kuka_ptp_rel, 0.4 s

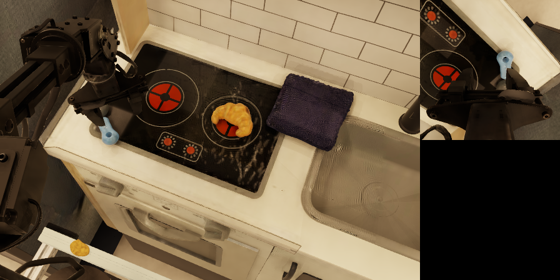R joints 20 1 32 1 54 -25, 247 89 57, 4 0 -100, -70 71 -2, 44. Camera 19 -153 565, 41 18 -89, 40 -92 0

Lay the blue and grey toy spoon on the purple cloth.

PTP_REL {A1 2.68, A2 0.36, A3 0.04, A4 0.01, A5 -0.06, A6 -0.06}
GRIP(46.6)
